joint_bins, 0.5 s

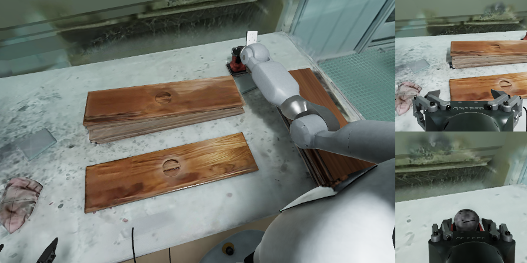R joints -24 84 38 46 9 -30 21, 804 -457 122, 73 -43 -52, -50 -87 1, 62. L joints 142 -52 -112 -122 -53 35 51, 304 451 336, 75 -33 -58, -40 -92 1, 102. Camera 88 196 809, 49 -27 -83, -50 -87 -1

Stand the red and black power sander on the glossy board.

99 135 121 175 154 121 177 55 128 128 128 128 128 128 128 255
